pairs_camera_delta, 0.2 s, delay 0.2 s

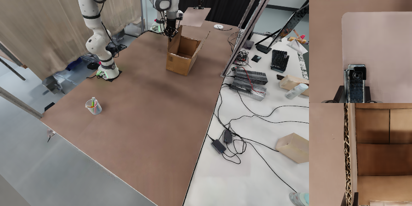R 138 -555 1081, 5 58 82, 88 36 -31, 7. L 435 -914 1167, 17 51 84, -47 80 -39, 26. Camera 849, -1 -58 -82

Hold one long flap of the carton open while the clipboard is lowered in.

R: position x=-28 y=-4 z=+8 rotation rx=-8.3 ry=+11.1 rz=-7.4 grip=-7 | L: position x=-24 y=+36 z=-19 rotation rx=+2.5 ry=+2.3 rz=-1.6 grip=-25
